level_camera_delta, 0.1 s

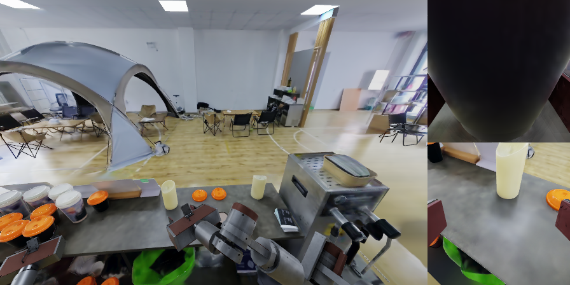R -125 500 383, -53 50 69, 79 0 61, 84. L -737 642 394, -53 7 85, 85 0 53, 65. Base. Camera 678, 0 44 90, 100 0 0

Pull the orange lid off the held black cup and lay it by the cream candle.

R500500500500500500500 L501497499500500500498 B500500500
